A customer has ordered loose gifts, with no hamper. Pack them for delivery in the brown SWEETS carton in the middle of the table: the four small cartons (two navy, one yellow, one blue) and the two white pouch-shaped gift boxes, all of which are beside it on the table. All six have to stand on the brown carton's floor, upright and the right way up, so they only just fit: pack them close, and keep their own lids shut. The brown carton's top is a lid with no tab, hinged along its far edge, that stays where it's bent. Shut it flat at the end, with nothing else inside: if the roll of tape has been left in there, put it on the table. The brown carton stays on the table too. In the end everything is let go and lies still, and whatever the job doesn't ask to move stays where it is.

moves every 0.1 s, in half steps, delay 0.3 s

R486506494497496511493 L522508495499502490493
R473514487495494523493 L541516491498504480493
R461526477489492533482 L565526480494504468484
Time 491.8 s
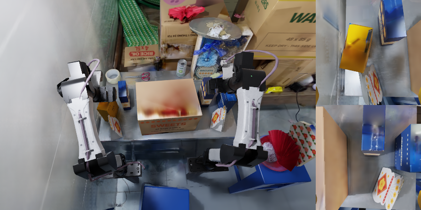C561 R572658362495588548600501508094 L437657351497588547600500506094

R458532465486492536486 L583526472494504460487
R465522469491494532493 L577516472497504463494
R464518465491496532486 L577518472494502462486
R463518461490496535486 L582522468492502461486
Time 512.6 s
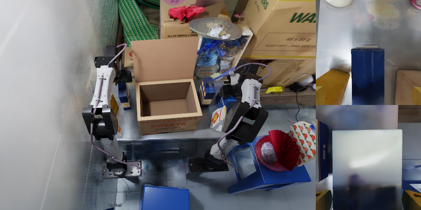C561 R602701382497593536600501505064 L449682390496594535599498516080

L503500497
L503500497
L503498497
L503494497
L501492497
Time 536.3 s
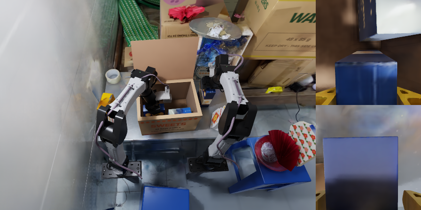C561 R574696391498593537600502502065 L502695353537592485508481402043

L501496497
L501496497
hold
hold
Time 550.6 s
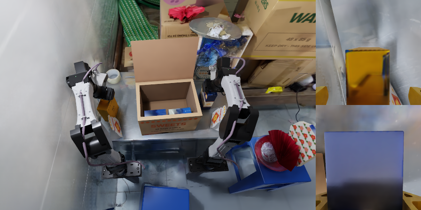C561 R575696386498594535600501503050 L430683369506593535599500484075

R500474506502500499500
R502446512506500498500
R499402509510502497500
R499368511515504495500
R493352498518506492500
R486348490520506490500
R483348478523506486500
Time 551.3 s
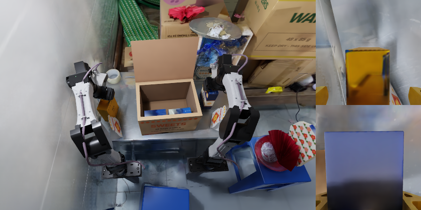C561 R575686385498594535600502502050 L430683369506593535599500484075

R483344472526508483500
R480344464532510482500
R479348460534510481500
R472362456534510483500
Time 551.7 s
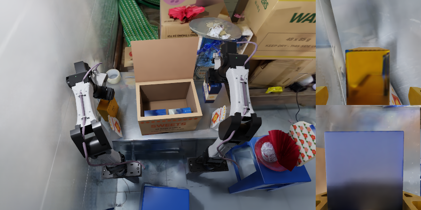C561 R571665381502592540600498500050 L430683369506593535599500484075

R465378454533508485500
R458406459528508489500
R455426462525508492500
R447450471522508495500
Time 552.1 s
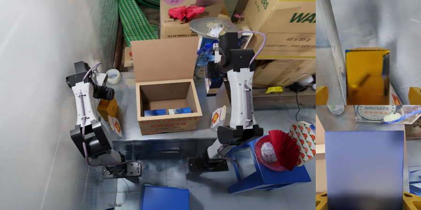C561 R565646375508585552600491499050 L430683369506593535599500484075

R441464472518506498500
R444472476517506501500
R451484478513506500500
R459492482510506499500
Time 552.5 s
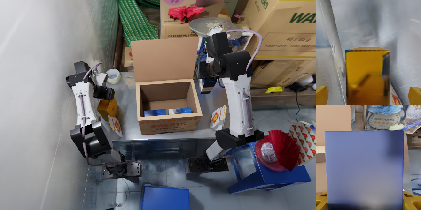C561 R553637369508580559599490501050 L430683369506593535599500484075

R467500483508506498500
R474502489505506496500
R487498493507506496500
R491498499507506496500
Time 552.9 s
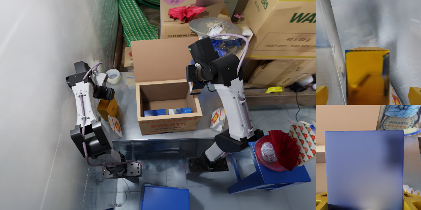C561 R541637365503578562600492504050 L430683369506593535599500484075

R494502500505504494500
R492498500506504494500
R490498501507502496500
R490498503507502496500
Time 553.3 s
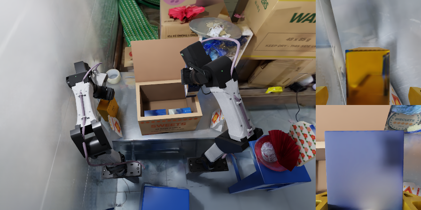C561 R537638363503579562600493505050 L430683369506593535599500484075

R492498502506502494500
R494496500506502494500
R497496503507504496500
R502496506506504494500
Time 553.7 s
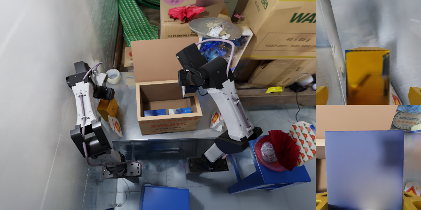C561 R534640362502579562600493506050 L430683369506593535599500484075

R506494506506506494500
R506492506506504494500
R506492506506504494500
R506492506506504494500
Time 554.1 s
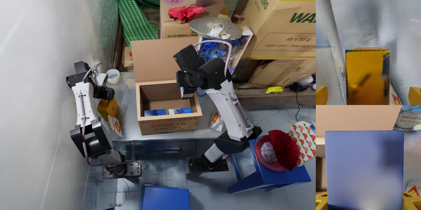C561 R533640362502579561600493506050 L430683369506593535599500484075

R506492505507504496500
R504494505505502496500
R503496503
hold
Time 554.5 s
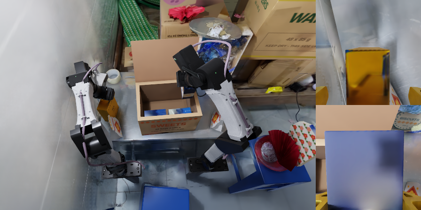C561 R533640362504578563599491505050 L430683369506593535599500484075

hold
hold
hold
hold
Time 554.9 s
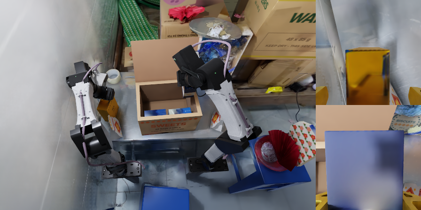C561 R534639363505577564599490504050 L430683369506593535599500484075

R494514502494498500500 L505506503
R491526505487498498500 L511514507
R490540509482498495500 L510528505497502499500
R490554514477498493500 L505540503
R490562514472498492500 L506550500
R492566513472498490500 L505558496495500497500
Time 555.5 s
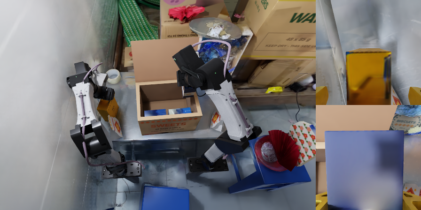C561 R533639363505577564599490504050 L429684369506593536599500484075

R495568516472498490500 L504554501497500499500
R495570516472498490500 L504548505502500499500
R495572518472498490500 L504530505
R493572519472498490500 L506514498
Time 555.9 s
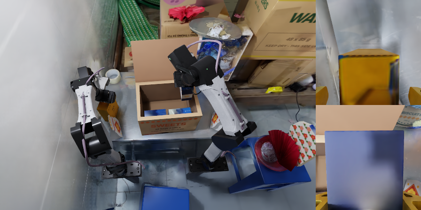C561 R531646365507582557599488506050 L429692370506593535599500484075

R495582518474498489500 L506502500
R496590520474498489500 L507500502
R500596515476500491500 L507500502
R501600510479500492500 L505500503
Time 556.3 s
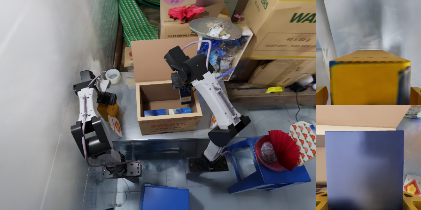C561 R530655367511587548598484508050 L429697370506593536599500484075

R506600505482500495500 L504500501
R510594499486500496500 L504500501
R515582495489500499500 L504500501
R518566490494500502500
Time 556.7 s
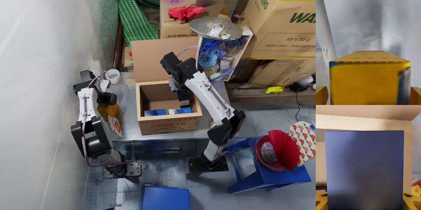C561 R529671371515590540597479509050 L429697370506593536599500484075

R518544490
R517534493
R516530497
R515528500
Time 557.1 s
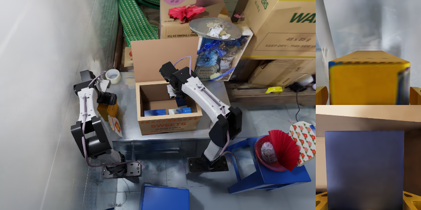C561 R530685371516591538597479510050 L429697370506593536599499484075

R516524497
R513516496
R511514496497502503500
R510512499
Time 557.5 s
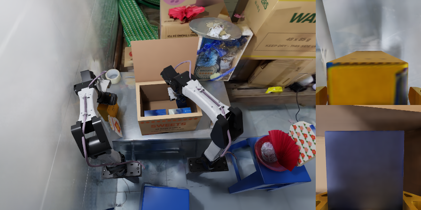C561 R530690372516591538597479509050 L430697370506593536599499484075

R510514499499502504500
R513516500
R513512496
R513504496
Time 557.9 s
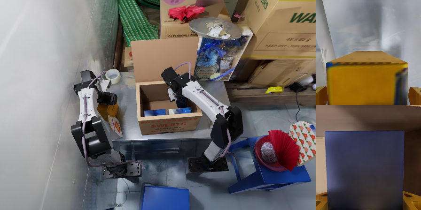C561 R531692372516591538597479509050 L430697370506593536599499484075

R511502495
R511502495
R511502495
R511502495
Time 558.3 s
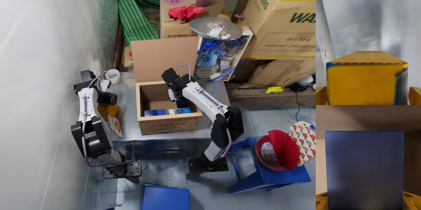C561 R531694373516591539597479508050 L430697370506593536599499484075

R507502496
R503502497
R501502496
R501502496
hold
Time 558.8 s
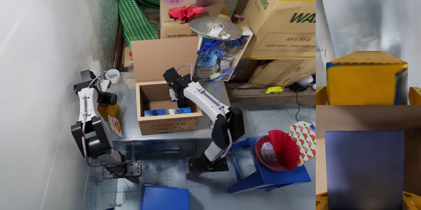C561 R532694373515591538598480508050 L430697370506593536599499484075

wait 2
R499502498500500500514 L500500500500500500495
R499502498500500500509 L500500500500500500495
L500500500500500500490
R500506500 L500500500500500500490
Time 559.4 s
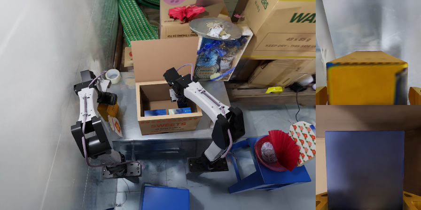C561 R532694372515591538598480508053 L430697370506593536599499484074

R500506500 L500500500500500500490
R498504501 L500500500500500500490
L500500500500500500490
L500500500500500500490
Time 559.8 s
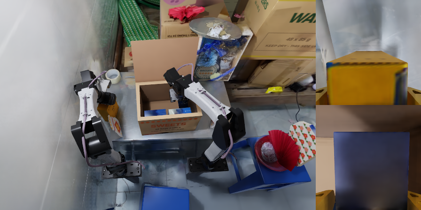C561 R532693372515591538598481508059 L430697370506593536599499484061

L500500500500500500495
L500500500500500500495
L500500500500500500495
L500500500500500500505
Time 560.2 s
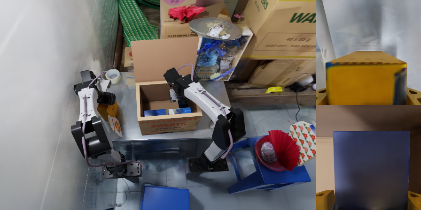C561 R532693372515591538598480508059 L430697370506593536599499484057

R495474506501500502500
R493444511503500503500
R490444516506500505500
R492436515508500506500
R500436500
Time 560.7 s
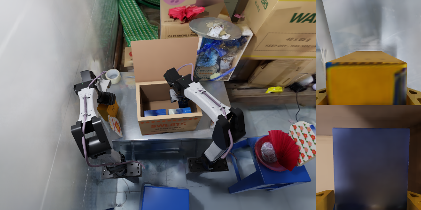C561 R533692371516591537598480509059 L430697370506593536599499484057

R509426495501502504500 L495484510
R517426495502504506500 L490466520503500501500
R538438486500508508500 L492454528
R555446481501510510500 L494448535506498506500
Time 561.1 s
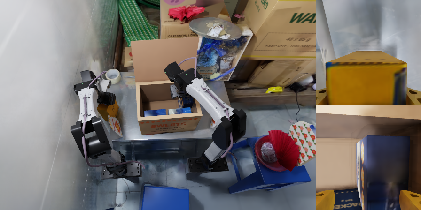C561 R533681371515591538598481508059 L430697370506593536599499484057

R557450476504508511500 L499458530502498506500
R562450472507508515500 L505452530502498506500
R569460466505510515500 L506442534504496507500
R576476462500510513500 L509432537507494510500
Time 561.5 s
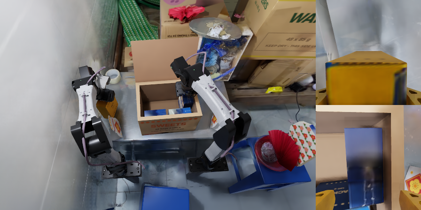C561 R542674368515592535598483503059 L431690373506592538599500483057

R551492467499506509500 L503448529505494509500
R547500470498504507500 L505446522505492509500
R555504468497506509500 L507438517505492509500
R571502465499510511500 L514422519509492508500
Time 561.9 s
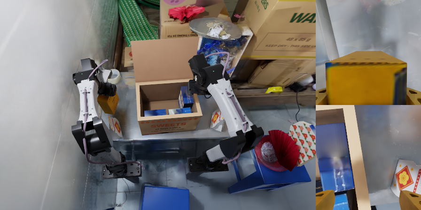C561 R554669364512592537599489494059 L434681377504591541598503483057

R550496472501506510500 L508432520511494507500
R546502473501504510500 L508434512509492508500
R552510473501506510500 L513434502506490506500
R564514471501508510500 L519420500509490508500
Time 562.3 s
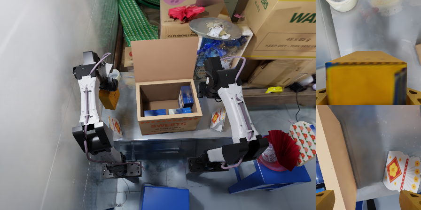C561 R565669359511593535599493486059 L438670378502589545598506484057

R543506478503504510500 L512436505511490507500
R540514479504502507500 L512440498511488507500
R544524480502504508500 L515438489508486506500
R556532472502508506500 L524420482513486507500
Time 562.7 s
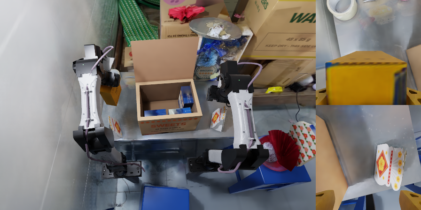C561 R576671355511594533597497478059 L443659377501587548599508485057

R538522482502504506500 L514432491513486507500
R525526486501500504500 L517440486513484507500
R518532490503498503500 L521438481512482505500
R521542487501502504500 L532430475516482503500
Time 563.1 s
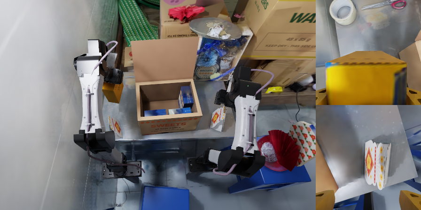C561 R585676351511594532595499470059 L449650374499586551599509488057

R513530489 L519440486516482503500
R506530498504498501500 L523452486515480502500
R502534506508496500500 L534454481515478502500
R500534506506498500500 L538456480515478500500
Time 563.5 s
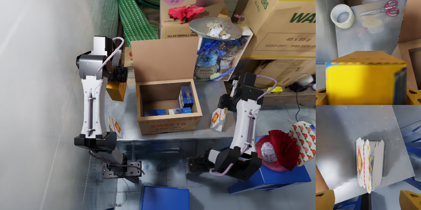C561 R589682349511594532595499468059 L456643370497584555599509491057

R498520501 L543460484516474497500
R498506501 L545470490517470495500
L557478495517470493500
L530484501513472496500
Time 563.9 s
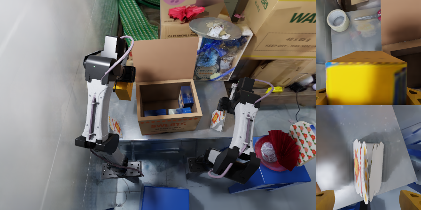C561 R590688350512594533595499469059 L466637365497580560600507496057

L525492505512472498500
L525500507511474501500
L533504506509478501500
L526510511507478502500
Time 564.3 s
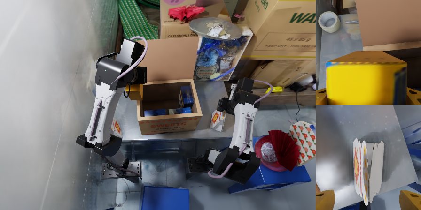C561 R590688350512593534595499469059 L476635363497578563600502501057

L517512515506480505500
L512514517504484507500
L509512516504486507500
L507510517504488507500
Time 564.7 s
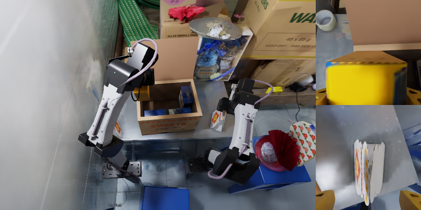C561 R589688350511593535595500469059 L484636361496576565600499507057

L505508517504488507500
L506508519504490507500
L506510519504490507500
L505510517504490507500
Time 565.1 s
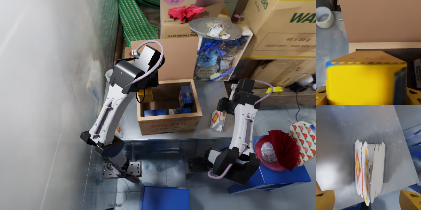C561 R589688350511593535595500469059 L487637360496576564600499508057

L501508516505490509500
L497504518505492509500
L491502519505492509500
L491502519505492509500
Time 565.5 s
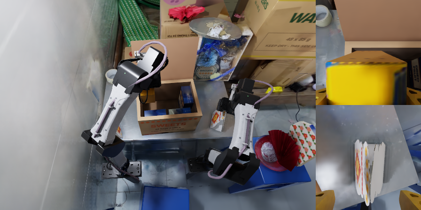C561 R589688350511593535595500469059 L489638360496577564600498509057

L491502519505492509500
L491502519505492509500
L492502515504492507500
L493500511504494505500
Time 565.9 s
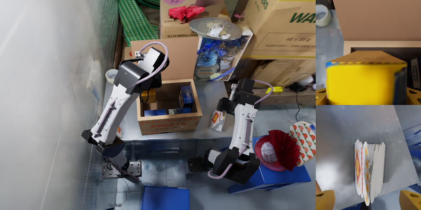C561 R589688350511593535595500469059 L490638360495576564600498510057

L494496506
L497498503
hold
hold
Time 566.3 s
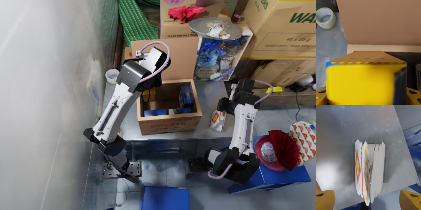C561 R589688350511593535595500469059 L489639362491575565599501513057

hold
R501524502498500501500 L505512503494502502500
R502546506496500501500 L509528508489502504500
R501562502494500502495 L512542511483504505500
R500566500494500502495 L512550511479504507500
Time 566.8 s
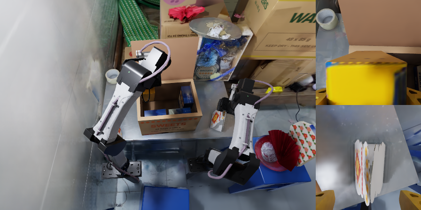C561 R590688350511593535595500469059 L489639363490575565599502513057

R501562502496500501490 L511556509477504505500
R502554506498500501490 L507560508475504506500
R501534504498500501490 L505564509473504506500
R499518498496500501490 L507566510473504508500
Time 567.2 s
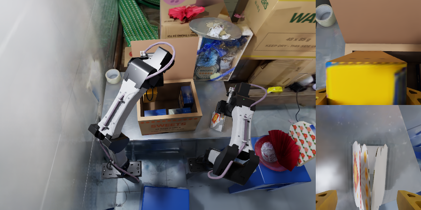C561 R590699351511593536595500469051 L492645366488579560599506512057

R497510499496500501490 L508576512471504509500
R498508501498500501492 L507582515468504510500
R498508501 L504590513468502510500
R498506501 L501594510468502512500
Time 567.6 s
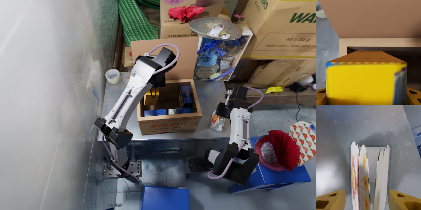C561 R590702352511593536595500469037 L493653368485583553599510512057

R498504501 L499594504473502508500
R498504501 L499594504479502507500
R498504501 L494592500484502503500
L490584495486502502500
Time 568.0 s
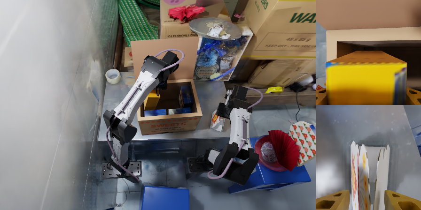C561 R590702352511593536595500469031 L494669372478589540597520510057

L486556490489502499500
L484534490495504497500
L486522494501504496500
L485516492501504496500
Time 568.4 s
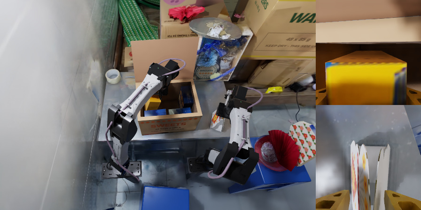C561 R590703352511593535595500469031 L494685374474590534597524509057

L485508492
L487500492
L487496493500502494500
L489496493502502493500
